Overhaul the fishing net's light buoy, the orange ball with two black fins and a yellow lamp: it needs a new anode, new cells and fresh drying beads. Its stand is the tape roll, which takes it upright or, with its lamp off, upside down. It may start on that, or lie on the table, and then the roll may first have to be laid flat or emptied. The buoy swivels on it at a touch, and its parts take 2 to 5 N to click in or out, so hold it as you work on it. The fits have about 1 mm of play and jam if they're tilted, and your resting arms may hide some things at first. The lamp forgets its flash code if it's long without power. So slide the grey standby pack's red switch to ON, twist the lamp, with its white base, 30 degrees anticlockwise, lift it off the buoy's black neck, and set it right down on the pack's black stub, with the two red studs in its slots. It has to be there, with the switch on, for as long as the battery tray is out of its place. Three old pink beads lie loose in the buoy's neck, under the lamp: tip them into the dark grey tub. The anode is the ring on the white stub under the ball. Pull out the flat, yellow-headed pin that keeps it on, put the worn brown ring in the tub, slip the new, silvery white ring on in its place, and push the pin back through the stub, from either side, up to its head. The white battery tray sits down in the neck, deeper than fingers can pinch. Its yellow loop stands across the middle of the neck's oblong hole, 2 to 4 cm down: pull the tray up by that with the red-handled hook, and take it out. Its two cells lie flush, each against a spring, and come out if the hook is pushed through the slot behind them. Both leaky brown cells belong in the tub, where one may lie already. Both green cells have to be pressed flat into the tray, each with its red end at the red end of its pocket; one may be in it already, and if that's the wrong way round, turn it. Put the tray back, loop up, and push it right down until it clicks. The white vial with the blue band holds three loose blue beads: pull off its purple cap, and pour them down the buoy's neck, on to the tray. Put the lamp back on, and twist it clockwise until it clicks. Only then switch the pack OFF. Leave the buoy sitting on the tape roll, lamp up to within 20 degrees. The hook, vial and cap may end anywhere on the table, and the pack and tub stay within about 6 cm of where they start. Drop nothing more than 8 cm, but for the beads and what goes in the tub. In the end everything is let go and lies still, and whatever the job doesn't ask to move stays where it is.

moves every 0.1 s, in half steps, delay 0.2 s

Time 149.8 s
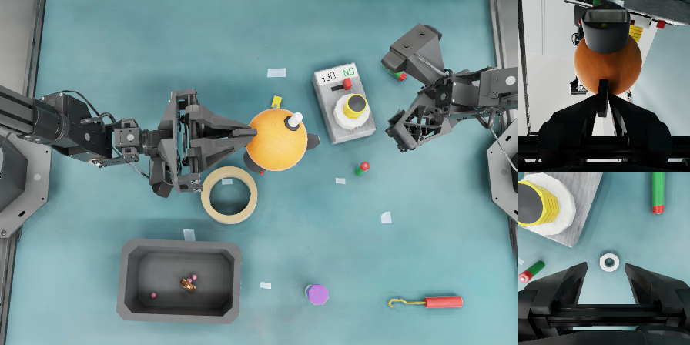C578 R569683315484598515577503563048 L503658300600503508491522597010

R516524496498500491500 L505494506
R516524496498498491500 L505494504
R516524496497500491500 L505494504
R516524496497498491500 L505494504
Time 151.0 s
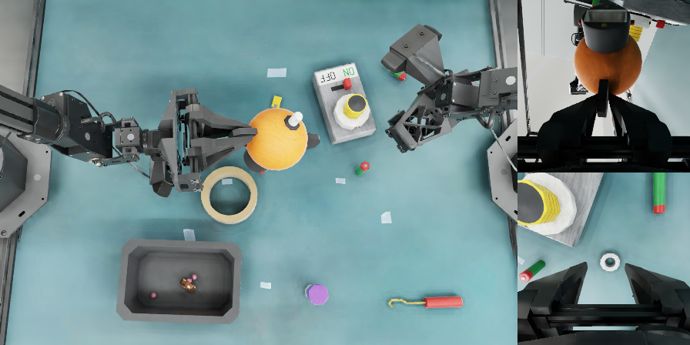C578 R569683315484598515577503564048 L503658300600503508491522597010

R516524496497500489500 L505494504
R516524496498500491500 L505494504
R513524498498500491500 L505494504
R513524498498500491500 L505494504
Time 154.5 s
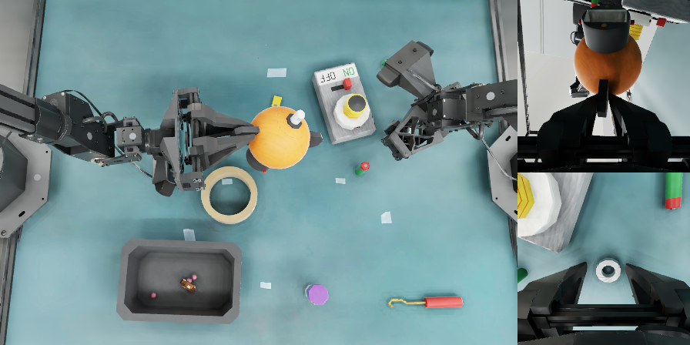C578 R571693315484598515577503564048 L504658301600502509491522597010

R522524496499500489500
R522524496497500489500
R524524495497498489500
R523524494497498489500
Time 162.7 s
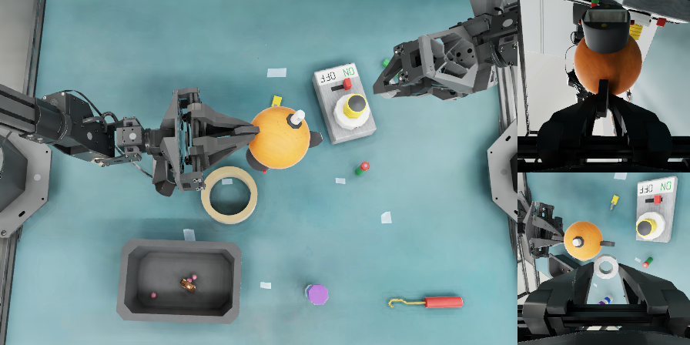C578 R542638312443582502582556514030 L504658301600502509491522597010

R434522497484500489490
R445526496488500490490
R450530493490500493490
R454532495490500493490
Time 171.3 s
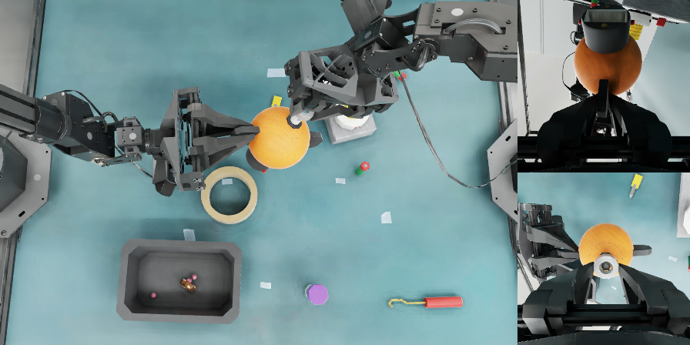C578 R521651307452587492587549505029 L504658301600502509491522597010

R497510497
R497510497
R497510497
R497510497
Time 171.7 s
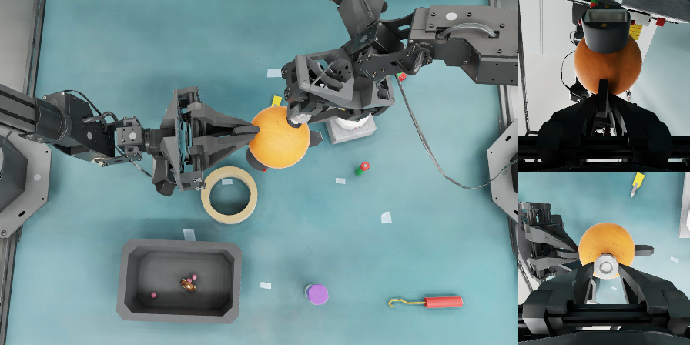C578 R521652307452587491587549505029 L504658301600502509491522597010

R497510497
R497510497
R497510497
R499506498
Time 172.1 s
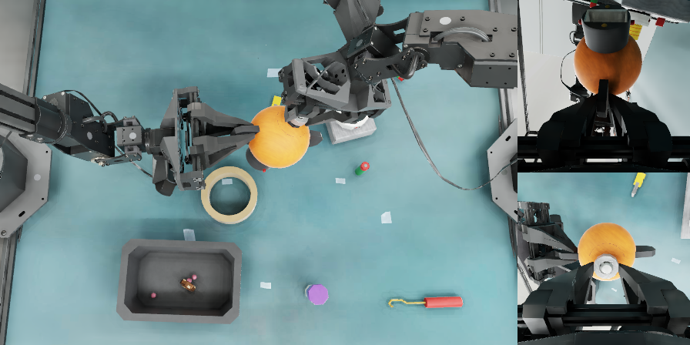C578 R520654306452587491587549505029 L504658301600502509491522597010

R501504498
hold
hold
R500502500500500500518
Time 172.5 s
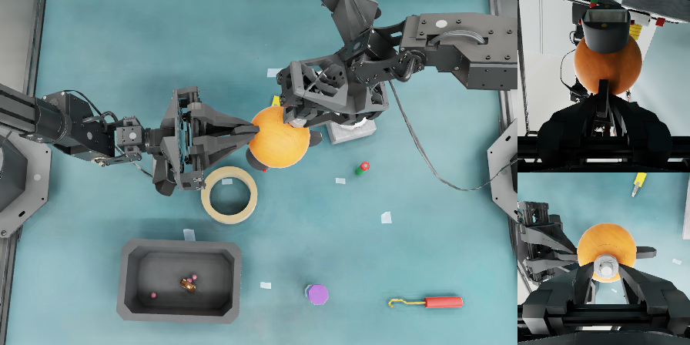C578 R519655306452587491587549505029 L504658301600502509491522597010

R502502499501500498518
R501502498501500498514
R502502499
hold
hold
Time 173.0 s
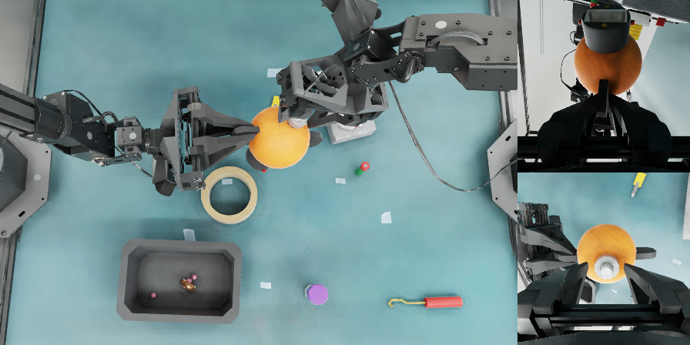C578 R519655306452587492587549505046 L504658301600502509491522597010

hold
hold
hold
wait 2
R510478507
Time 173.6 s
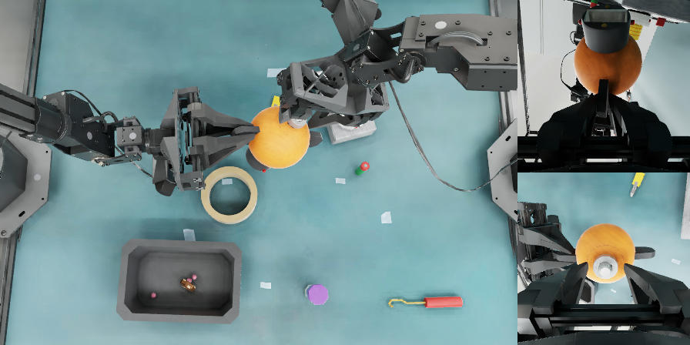C578 R520655306453588491588548505046 L504658301600502509491522597010

R521458514
R519444528499502502500
R512440545499506502500
R490458562496514499500
R470476573495518496500
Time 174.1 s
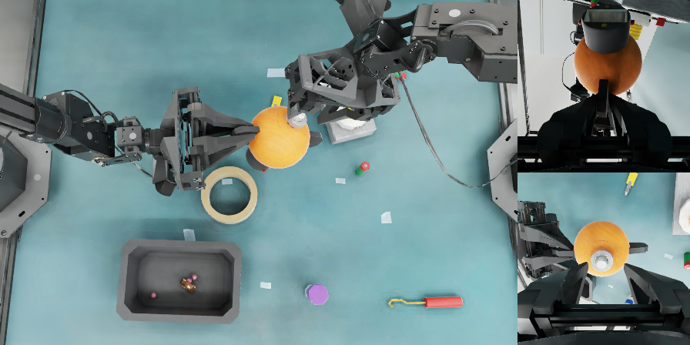C578 R523650309455589491589546504046 L504658301600502509491522597010

R463492575494520492500
R469524564492518485500
R474546553490518478500
R484538533492512483500
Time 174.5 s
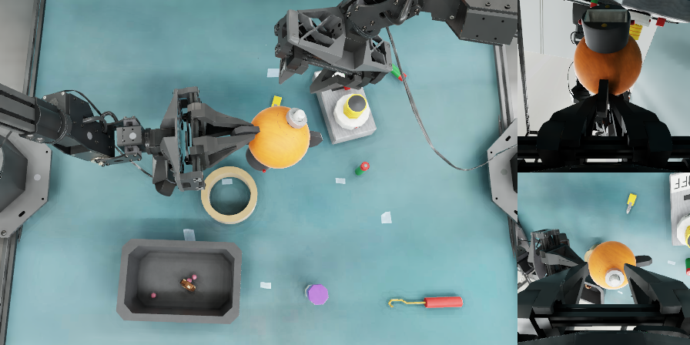C578 R518649320459591492591541493046 L504658301600502509491522597010

R489544524491508481500
R489554522490508478500
R492552519491508481500
R495556517491508481500
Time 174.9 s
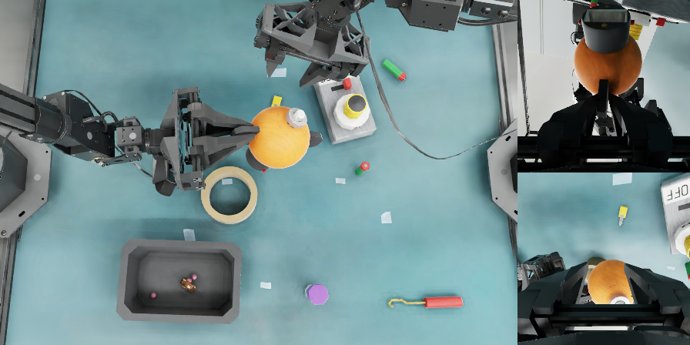C578 R516659324472595488595527485046 L504658301600502509491522597010

R495562517490510478500
R497562516490510478500
R496556513493508481500
R496548513494506484500
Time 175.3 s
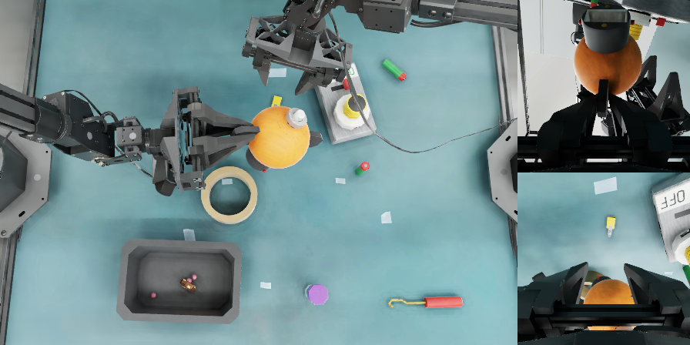C578 R516673325486597483597510479046 L504658301600502509491522597010

R496542513495506488500
R497532512497506491500
R499516512497504495500
R499510512
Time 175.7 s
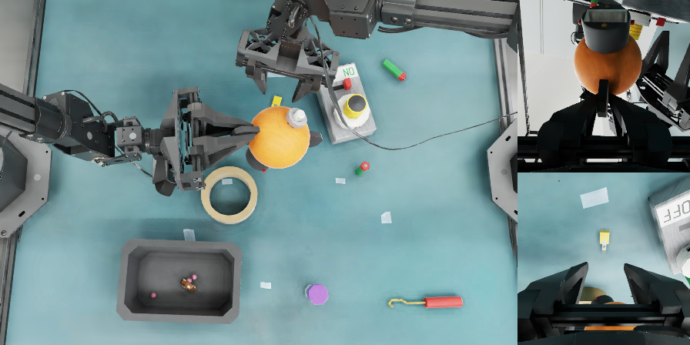C578 R516682326494598480597501476046 L504658301600502509491522597010

R498510508
R496510507
R498510508
R500510506
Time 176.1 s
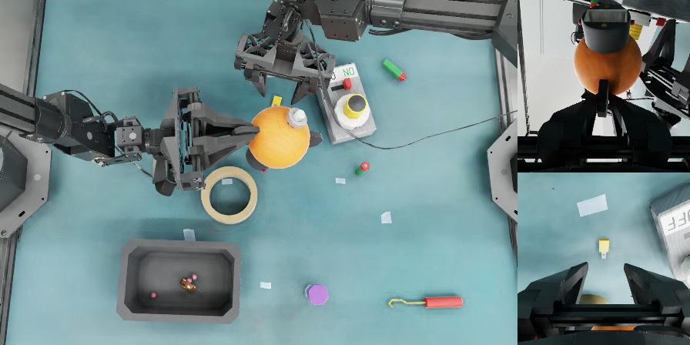C578 R515685326495598480597500476046 L504658301600502509491522597010

R502510507500502500500
R503512505
R505508506
R505502506
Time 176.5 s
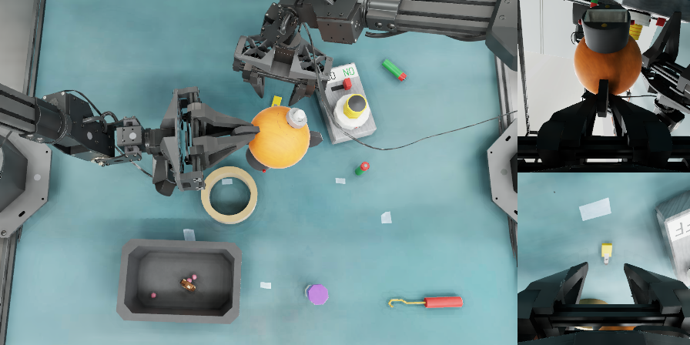C578 R515687327494598480597501476046 L504658301600502509491522597010

R505498506
R505496504
R505496504
R505496504
R505496504
R505496504
R505496504
R505496504
R505496504
R505496504
R505496504
R505496504
R505496504
R505496504
R507498504
R505496504
R505496506
R505496506
R505496506
R505496506
R505496504
R505496504
R505496504
R505504506500502500487
R507512504498502499487
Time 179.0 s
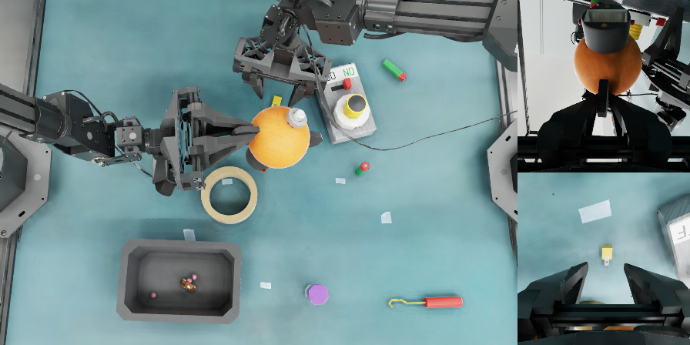C578 R515687327494598480597501475046 L504658301600502509491522597010

R507512504498502499493
R507510504
R507512504
R507512504
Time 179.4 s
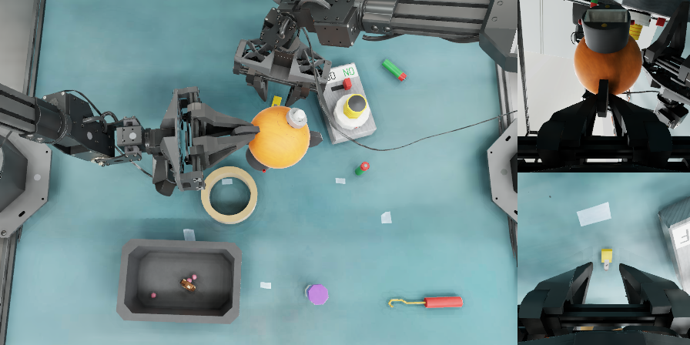C578 R515690327494598479597500475033 L504658301600502509491522597010

R507512504
R505512506
R507512506
R507506506
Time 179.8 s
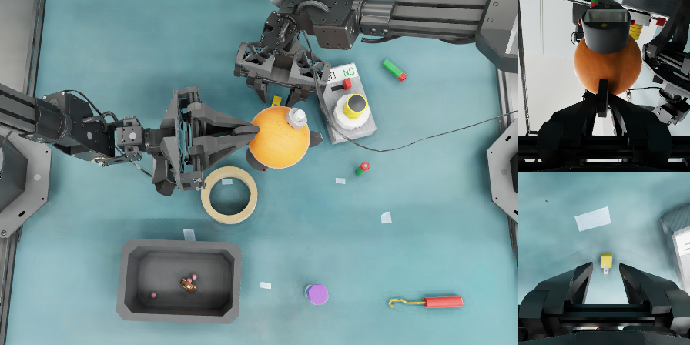C578 R515693327494598479597500475033 L504658301600502509491522597010

R505500506
R505496504
R505496504
R505496504
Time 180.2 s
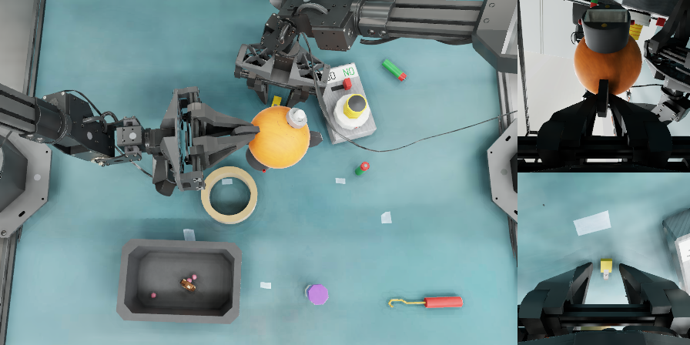C578 R515694327495598479597500475033 L504658301600502509491522597010

R505496504
R505496506
R505498504
R505496504
R505496504
R505496504
R505496506
R503494505
R501494502
R502496501
R502496501
R501494502
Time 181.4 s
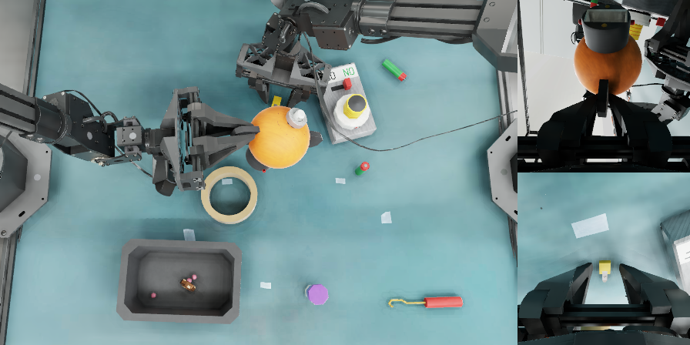C578 R516694327495598479597500475033 L504658301600502509491522597010

R501494502
R501494502
R500494500
R501494502
R501494502
R499494502
R500494500
R501494502
R499496502
R498498501
R498498501
R498500501
R498504501
R498506501
R500500500
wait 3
R499500498500500500467
R501500498500500500467
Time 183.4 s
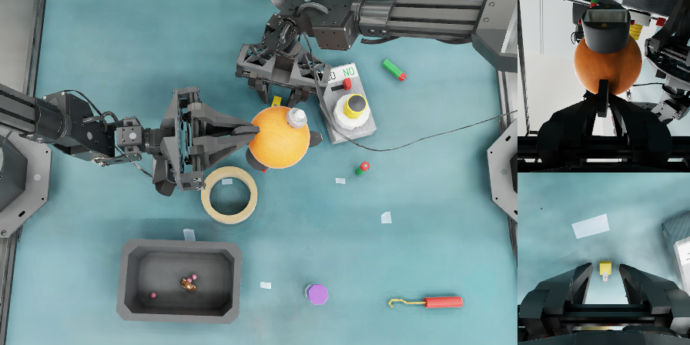C578 R515694327494598479597500474033 L504658301600502509491522597010

R501500498500500500482
R500500500500500500488
R500500500500500500488
R500500500500500500488
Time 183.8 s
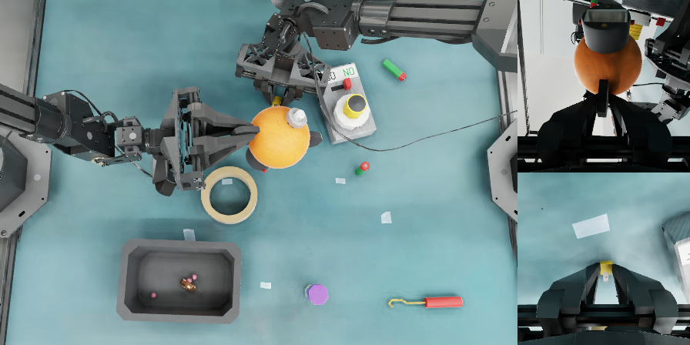C578 R515694327494598479597500474013 L504658301600502509491522597010

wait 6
R500474500
R501450498
R493418502500496506490
R479390506499494516490
R466370511499486531490
R458360515499482539490
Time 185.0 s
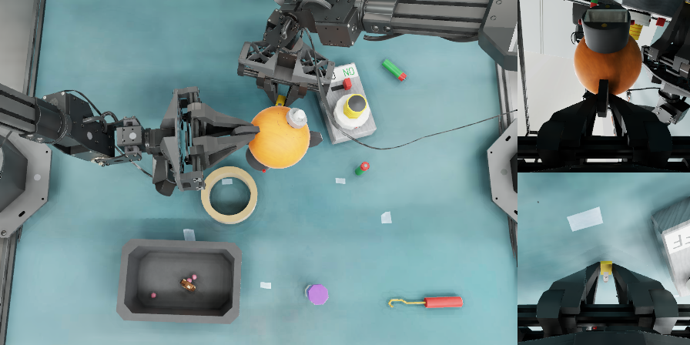C578 R515685326493597477598501478013 L504658301600502509491522597010

R458356517500480544490
R459356517499480546490
R460358515501478546490
R462360516503478545490
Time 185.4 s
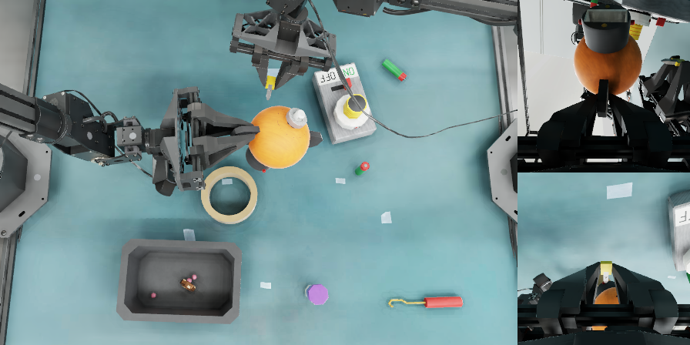C578 R510667328478594474597520490013 L504658301600502509491522597010

R465364513504478543490
R467366511506478543490
R501408502499480533490
R535448494493480523490
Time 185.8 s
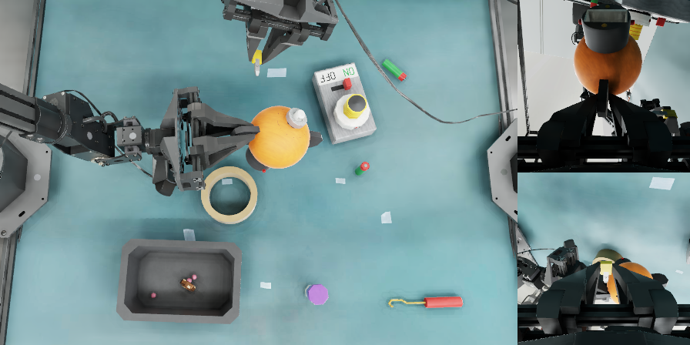C578 R504649330461587470591542504013 L504658301600502509491522597010

R553496489487484509490
R556520485483488501490
R551526484484492499490
R538516484487494500490
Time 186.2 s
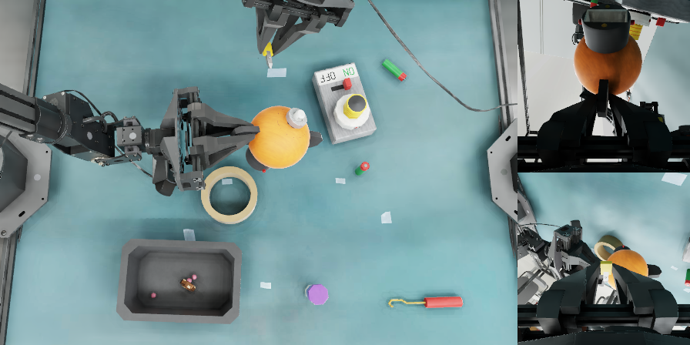C578 R511648328460582460587548510013 L504658301600502509491522597010

R526510483491496502490
R518506480493496504490
R514504481494496505490
R508500486496498505490
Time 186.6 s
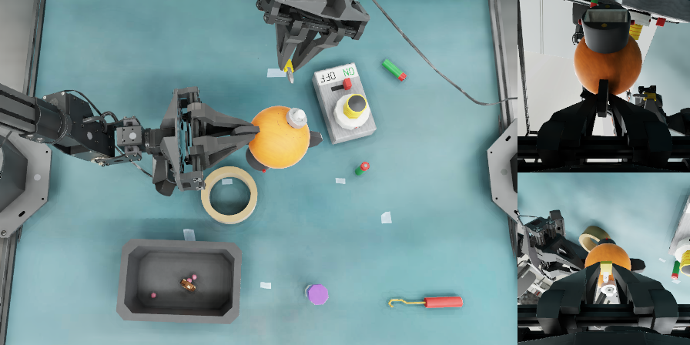C578 R517655325463580452588546510013 L504658301600502509491522597010

R504494487
R498492485
R494490484
R493490481
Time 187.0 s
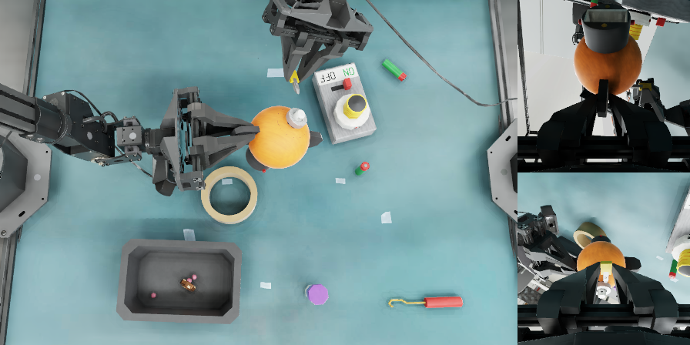C578 R519657323464579451588546509013 L504658301600502509491522597010

R494490479
R495488482
R495484488
R494482492
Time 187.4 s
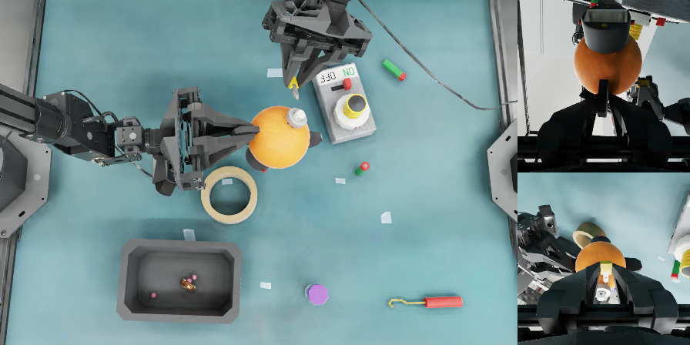C578 R518659321463579451588546509013 L504658301600502509491522597010

R495482494
R495484494
R496482493
R496482493
R496484493
R496482493
R496482493
R495486494
R497492497
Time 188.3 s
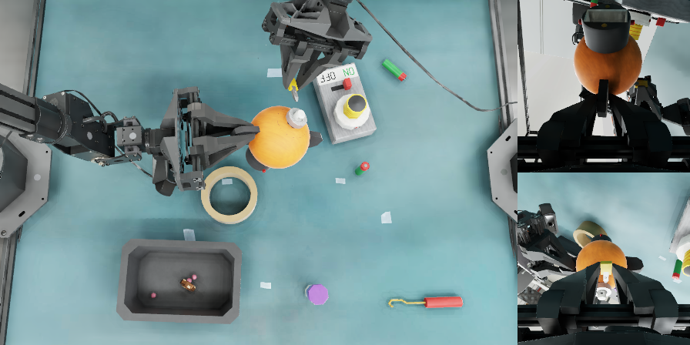C578 R518657320462579451587548509013 L504658301600502509491522597010

R498496499
R500496500
R500496500
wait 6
R501496496
R501496490
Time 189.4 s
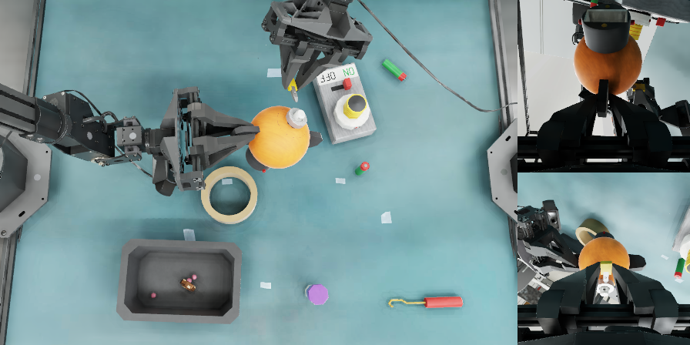C578 R518656320462578451587548510013 L504658301600502509491522597010

R501496488
R500496485
R502496486
R500496487
R498498493
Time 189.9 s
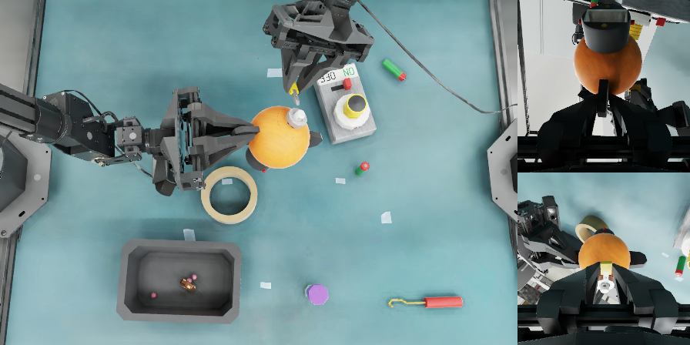C578 R518655317462578451587549510013 L504658301600502509491522597010

R499502498
hold
hold
R499502498499504498490
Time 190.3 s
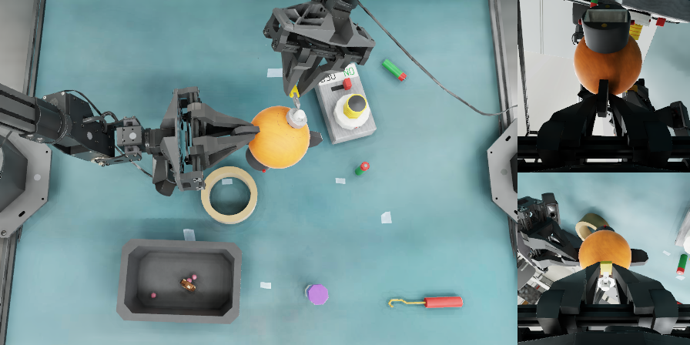C578 R518655317462578451587549511013 L504658301600502509491522597010

R499504496497506495490
R499502496
hold
hold
hold
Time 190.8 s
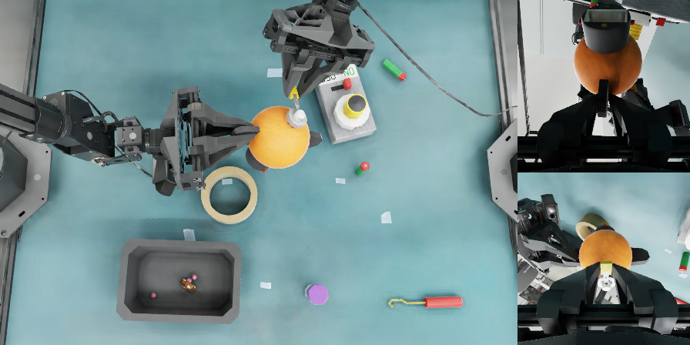C578 R518655316462578451588547508013 L504658301600502509491522597010

hold
R501502496
R502502494501498498490
R500502492
R501500490
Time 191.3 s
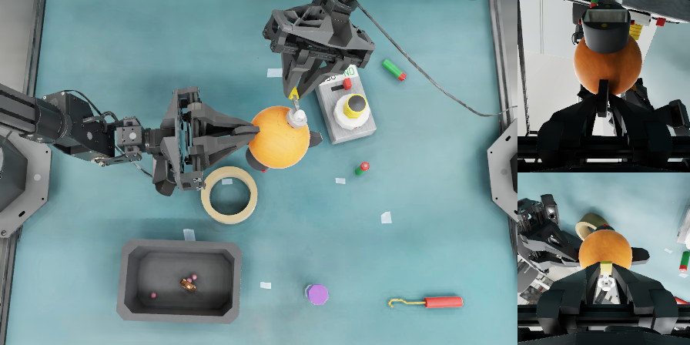C578 R518655316463579451588547508013 L504658301600502509491522597010

R502498492
R503500490
R502500492
R501502496
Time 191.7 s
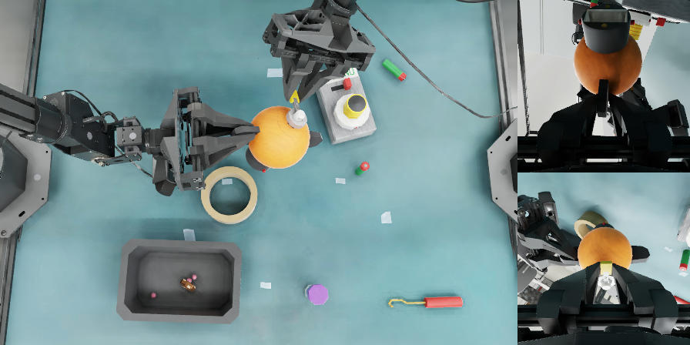C578 R519655314463579451588547509013 L504658301600502509491522597010

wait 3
R499500498
R502500494502504501490
R503500490
R502500486
